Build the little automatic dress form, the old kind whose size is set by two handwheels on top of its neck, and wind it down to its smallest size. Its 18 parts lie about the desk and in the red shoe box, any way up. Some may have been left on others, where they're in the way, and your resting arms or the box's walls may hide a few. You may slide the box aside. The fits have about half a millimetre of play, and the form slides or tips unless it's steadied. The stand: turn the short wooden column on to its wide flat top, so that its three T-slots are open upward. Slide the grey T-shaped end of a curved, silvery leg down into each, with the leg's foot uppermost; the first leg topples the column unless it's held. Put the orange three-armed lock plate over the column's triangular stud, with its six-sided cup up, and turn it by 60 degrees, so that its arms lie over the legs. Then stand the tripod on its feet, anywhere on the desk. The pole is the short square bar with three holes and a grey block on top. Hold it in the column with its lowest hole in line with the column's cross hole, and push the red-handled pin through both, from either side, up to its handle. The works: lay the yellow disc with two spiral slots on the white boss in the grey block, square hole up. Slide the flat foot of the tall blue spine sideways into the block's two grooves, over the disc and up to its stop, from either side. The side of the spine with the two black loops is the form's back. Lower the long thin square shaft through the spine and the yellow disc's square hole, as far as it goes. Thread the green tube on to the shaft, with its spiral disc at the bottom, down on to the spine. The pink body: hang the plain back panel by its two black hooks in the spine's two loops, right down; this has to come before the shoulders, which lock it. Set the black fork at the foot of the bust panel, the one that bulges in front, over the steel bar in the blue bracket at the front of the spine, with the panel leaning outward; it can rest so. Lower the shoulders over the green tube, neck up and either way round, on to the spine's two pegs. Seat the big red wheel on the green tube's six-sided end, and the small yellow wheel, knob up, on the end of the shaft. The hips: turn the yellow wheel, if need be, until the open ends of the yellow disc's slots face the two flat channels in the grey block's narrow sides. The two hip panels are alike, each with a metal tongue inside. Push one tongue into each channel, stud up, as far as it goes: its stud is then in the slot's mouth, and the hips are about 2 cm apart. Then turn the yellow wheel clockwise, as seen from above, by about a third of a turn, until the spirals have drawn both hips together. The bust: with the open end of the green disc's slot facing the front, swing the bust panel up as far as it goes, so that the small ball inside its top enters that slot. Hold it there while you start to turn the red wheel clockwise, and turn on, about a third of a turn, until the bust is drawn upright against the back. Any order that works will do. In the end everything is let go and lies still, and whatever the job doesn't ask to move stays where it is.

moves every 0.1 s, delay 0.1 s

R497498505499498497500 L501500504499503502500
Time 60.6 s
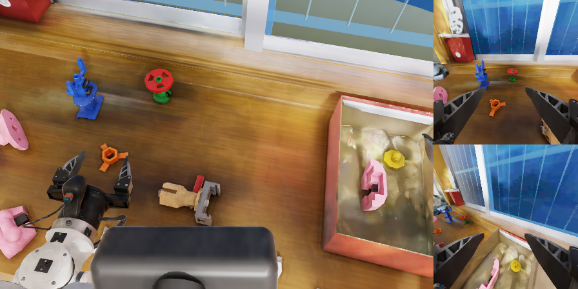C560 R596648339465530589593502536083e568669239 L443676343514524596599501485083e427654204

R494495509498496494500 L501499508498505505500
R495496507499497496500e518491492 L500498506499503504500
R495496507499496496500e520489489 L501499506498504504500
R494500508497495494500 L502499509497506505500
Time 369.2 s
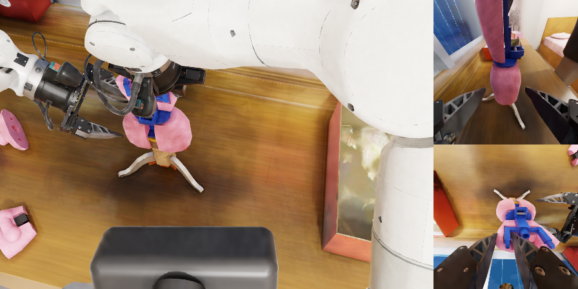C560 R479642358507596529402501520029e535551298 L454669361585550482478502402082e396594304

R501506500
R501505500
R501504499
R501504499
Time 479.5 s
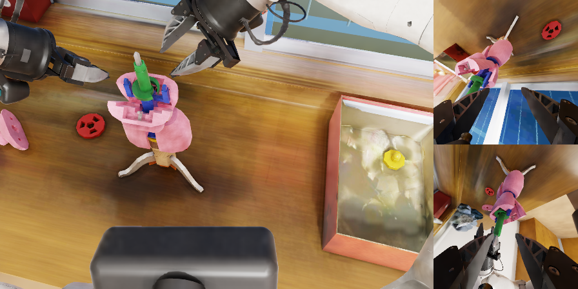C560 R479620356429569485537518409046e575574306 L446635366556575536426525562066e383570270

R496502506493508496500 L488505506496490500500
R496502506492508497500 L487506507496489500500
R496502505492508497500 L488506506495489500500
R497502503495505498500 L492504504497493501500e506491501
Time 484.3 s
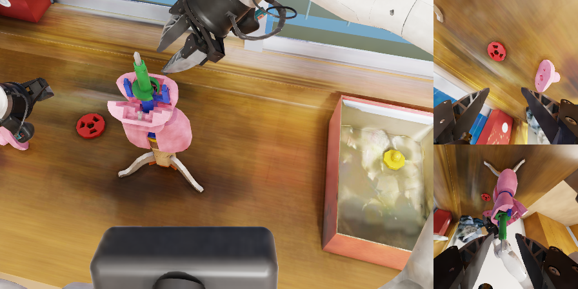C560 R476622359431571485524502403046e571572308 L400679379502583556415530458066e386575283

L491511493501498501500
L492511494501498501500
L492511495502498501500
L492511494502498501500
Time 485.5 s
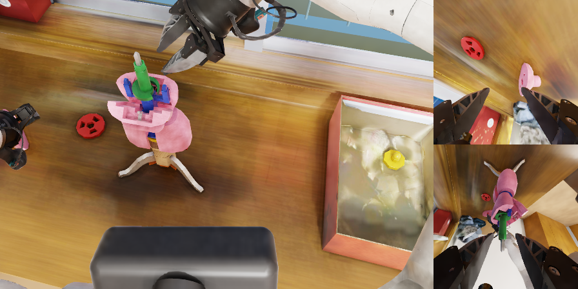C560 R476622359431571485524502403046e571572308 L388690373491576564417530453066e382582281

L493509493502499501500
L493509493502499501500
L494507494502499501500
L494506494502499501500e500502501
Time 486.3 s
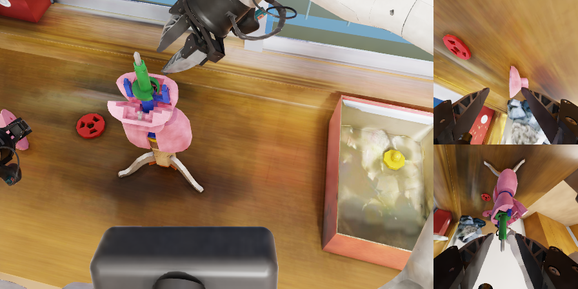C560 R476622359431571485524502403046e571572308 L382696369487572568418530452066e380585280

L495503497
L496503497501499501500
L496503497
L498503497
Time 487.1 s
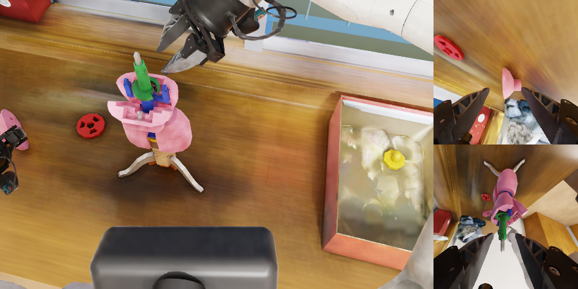C560 R476622359431571485524502403046e571572308 L379698366485570570418531452066e379587279

L497502498
L498503497
L498502498501500501500
L497503498
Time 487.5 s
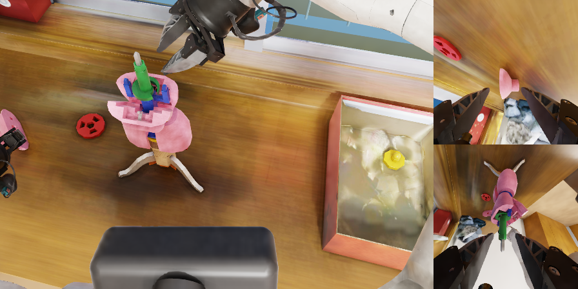C560 R476622359431571485524502403046e571572308 L378699366485569571418530452066e379588279

L498503498501499500500
L498501499
hold
hold
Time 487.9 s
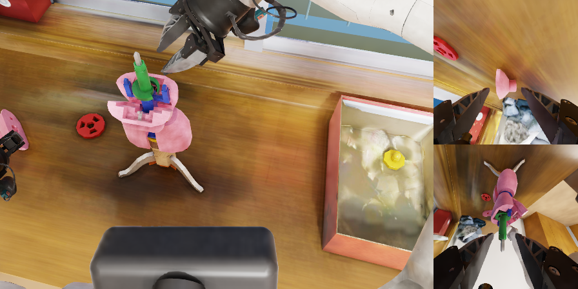C560 R476622359431571485524502403046e571572308 L377700365484568571418531452066e378589278

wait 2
L499503503
L497507507
R497503500500500500488 L496509509
R493506499500500500488 L496509509
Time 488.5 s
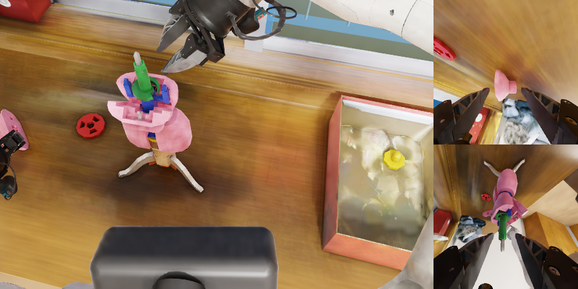C560 R476622359431571485524502403043e571572308 L376702366484568571418531452066e379591280

R492507499500500500493 L497508509
R493506499 L497507508
R494506499 L498506507
R494506498 L499504506
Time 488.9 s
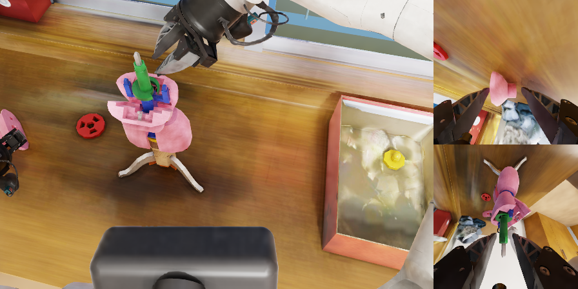C560 R474624359431571485524503403034e569573309 L375705370484568571418531452066e380594283

R494505498 L500503505
R494505499 L500503505
R494505499 L500503504
R495504499 L500502504
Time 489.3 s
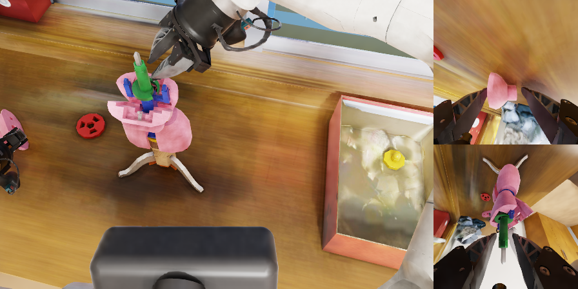C560 R471627358432571485524502403034e568574310 L374706371483568571418531452066e380595285

R495503499 L501502504
R496503499 L501502504
R496503499 L501502503
R497502499 L500501503
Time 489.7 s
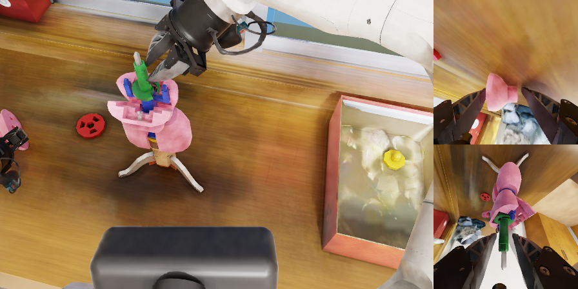C560 R470628358432571485524502403034e567574310 L374707372483568571418531452066e381596286

R497502499 L501501503
R496502499 L501501503
R496502499 L501501503
R497502499 L501501503
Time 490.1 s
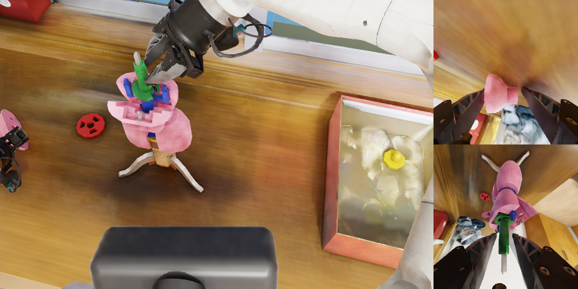C560 R469629358432571485524502403034e567575311 L374708373483568571418531452066e381597287

R497503499 L501501503
R496503498 L501501503
R496502498 L501502503
R497502499 L501502503
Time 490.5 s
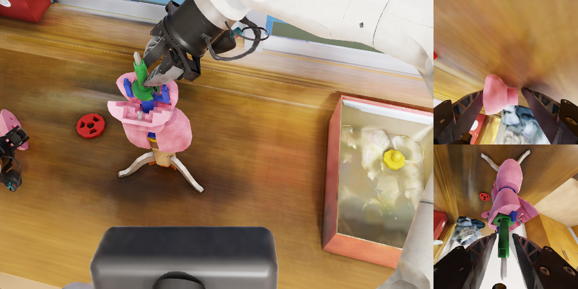C560 R468631357432571485524502403034e566575311 L374709374483568571418531452066e382597288

R497502500 L501501503
R498501500 L501500502
hold
R500499500501500501466 L501500501500500500460
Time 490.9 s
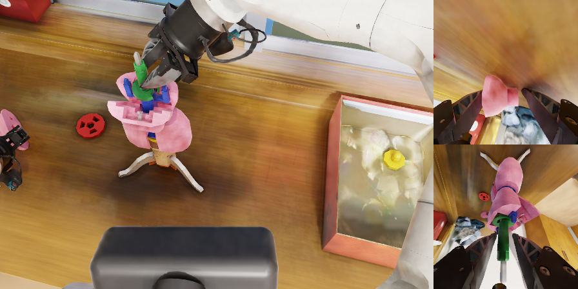C560 R467631357432571485524502403034e566575312 L373709374483568571418531452066e382598288

R500499500501500501466 L501500501500500500460
R500499500500500500480 L501500501500500500460
R500499501500500500481 L501499501500500500460
R500499500500500500481 L501499501500500500460
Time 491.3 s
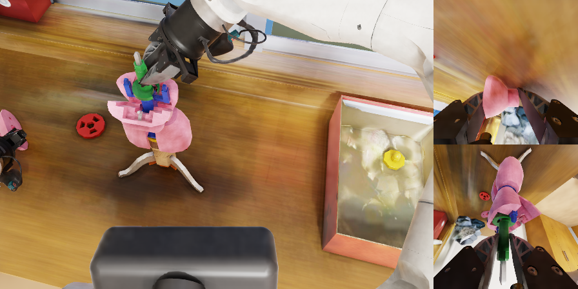C560 R467631357431571485524503403020e566575311 L373709374483568571418531452047e382598288

L501499501500500500460
hold
hold
hold
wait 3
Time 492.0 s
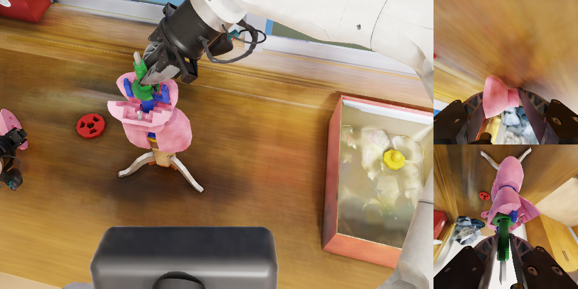C560 R467631357431571485524503403020e566575311 L374709374483568571418531452047e382598288

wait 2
R501500500500504500490
R500500501500508500490
R500500500500513500490
R500500500500517500490
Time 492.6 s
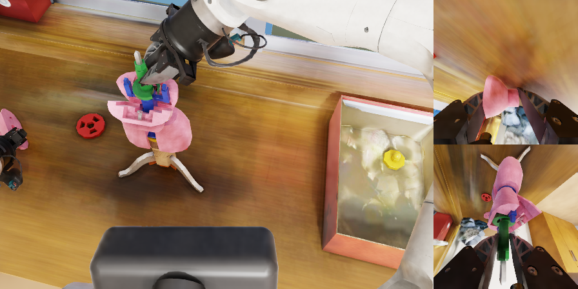C560 R467631358430571492515503401020e569575310 L374709374483568571418531452047e382598288

R500499498500518500490
R500499497500518500490
R500500497500517500490
R499500498500517500490
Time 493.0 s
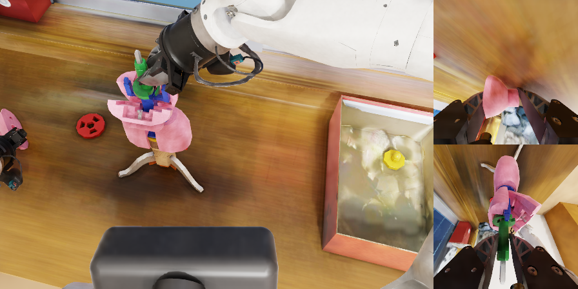C560 R467631358430571511486502401020e575574306 L374709374483568571418531452047e382598288

R499500498500518500490e505494494
R500500498500518500490e502492495
R501501499501518499490
R501501499501518499490
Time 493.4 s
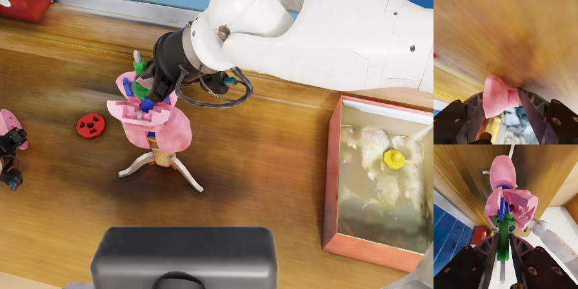C560 R467631359436571530459502409020e578572304 L374709374483568571418531452047e382598288

R499499497500518500490
R498500497500518500490
R498500498500517499490
R499500499500517499490
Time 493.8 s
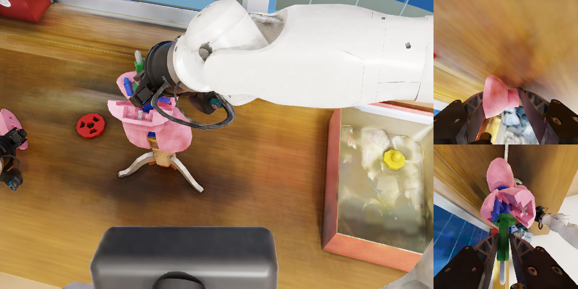C560 R467631359447571546435502424020e575570304 L374709374483568571418531452047e382598288

R499499499501510500490
R498500498
hold
hold
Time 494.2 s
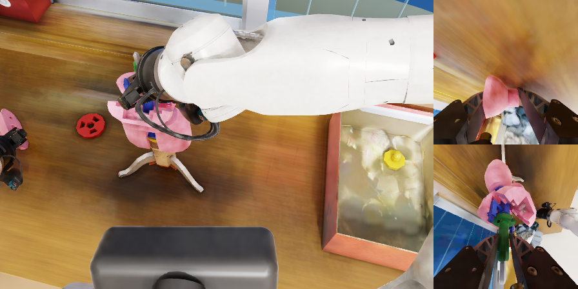C560 R467631358453571553427502432020e572568305 L374709374483568571418531452047e382598288

hold
R500500500500500499518
R500500500500500499518
R500500501500500500514
hold
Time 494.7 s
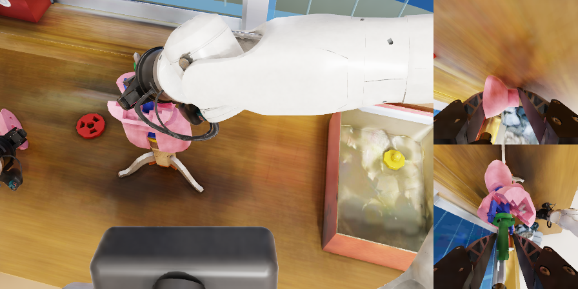C560 R467631358454571553427503432035e572567305 L374709374483568571418531452047e382598288

hold
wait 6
R504495496
R507489492
R508488490499500501509
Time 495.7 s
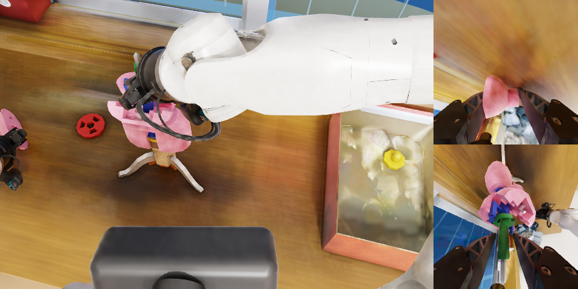C560 R468630358454572552427502432036e573567304 L374709374483568571418531452047e382598288

R508490490498499503509
R509492489498499503505
R509493489498499503500
R506494491498498502500
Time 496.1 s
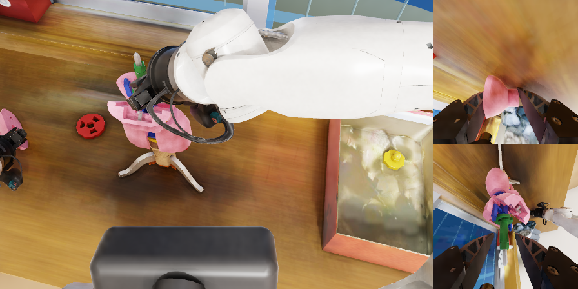C560 R472627354451571550427497432044e579567300 L374709374483568571418531452047e382598288

R506499492496498505500
R508503491493498509500
R510507491491498509500
R511508491491497509500
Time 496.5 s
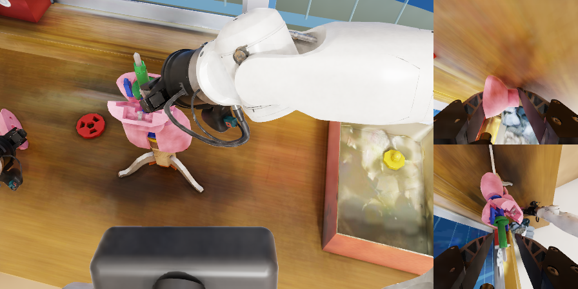C560 R475626350442569543430485430044e586571297 L374709374483568571418531452047e382598288

R510508491492497509500
R511509491492498509500
R510508490491498509500
R511508491491497509500
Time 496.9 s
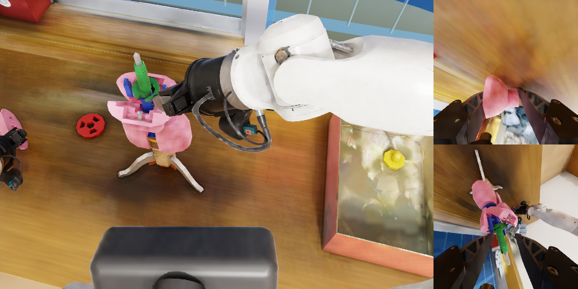C560 R479629347431565533436468430044e595579293 L374709374483568571418531452047e382598288

R510508492492497509500
R511509492491498509500
R511508491491498509500
R511508492492498508500
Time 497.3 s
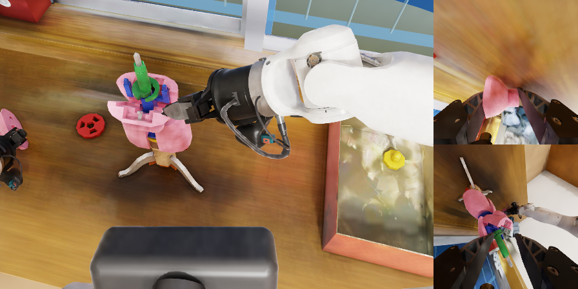C560 R482631343421558522445451432044e601586288 L374709374483568571418531452047e382598288

R510508492492498508500
R510508492491498509500
R511508492491498509500
R511508493491498509500
